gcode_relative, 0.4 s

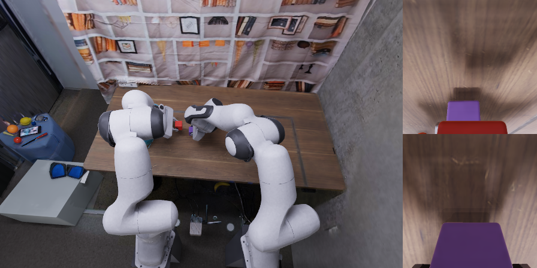R 585 124 56, -4 48 -88, -100 -8 0, 41. L 585 218 90, 8 -79 -61, 100 9 2, 41. Camera -170 44 1137, 56 2 -83, 6 -100 2

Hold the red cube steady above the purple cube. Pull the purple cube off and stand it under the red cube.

T1 G91 G1 X0.0 Y-0.7 Z0.4 A0.1 B0.2 C0.1 S30.3
T2 G91 G1 X0.0 Y0.0 Z0.0 A0.0 B0.2 C-0.1 S30.6
